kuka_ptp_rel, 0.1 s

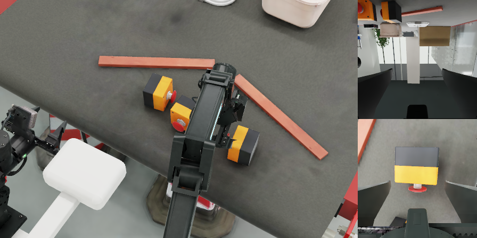R joints 16 142 131 -68 17 -84, 516 -152 98, 22 -24 -95, -97 -17 -18, 84. L joints -1 4 0 -1 -1 1, 247 245 196, 99 0 -12, 0 100 0, 84. Camera -297 -466 1350, 50 30 -81, 52 -86 0

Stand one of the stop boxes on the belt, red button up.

R: PTP_REL {A1 -0.14, A2 0.30, A3 -0.35, A4 0.94, A5 -0.02, A6 -0.13}
